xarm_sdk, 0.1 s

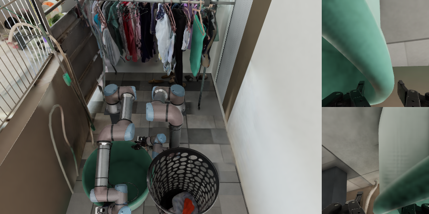R -268 91 219, 20 79 -58, -93 35 16, 57. L -764 276 217, 37 70 -61, -92 35 -16, 58. Camera -1287 -153 1696, 71 1 -71, 1 -100 0
right.set_servo_cartesian([-267.7, 90.5, 219.1, 164.9, 53.4, -122.7])
right.set_gripper_position(552)
left.set_servo_cartesian([-764.3, 276.0, 217.1, -165.4, 51.2, -99.2])
left.set_gripper_position(559)

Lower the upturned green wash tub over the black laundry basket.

right.set_servo_cartesian([-267.8, 90.5, 217.1, 165.0, 53.4, -122.6])
right.set_gripper_position(166)
left.set_servo_cartesian([-764.1, 276.0, 215.1, -165.3, 51.2, -99.2])
left.set_gripper_position(166)
